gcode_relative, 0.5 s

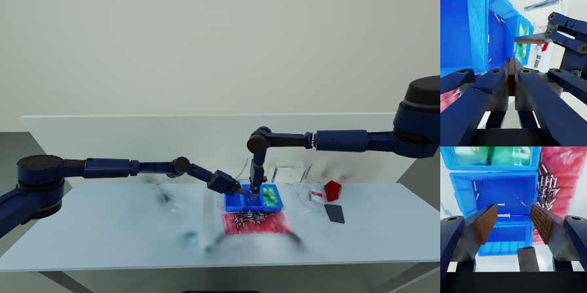R 514 -159 101, 0 0 -100, -100 3 0, 46. L 498 -106 126, 13 -77 -62, 9 -61 78, 0. Base. Camera 18 1 696, 84 0 -54, 0 -100 0

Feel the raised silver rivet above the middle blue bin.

T1 G91 G1 X13.3 Y-3.8 Z-22.6 A0.0 B0.0 C0.0 S41.2
T2 G91 G1 X0.9 Y5.7 Z3.6
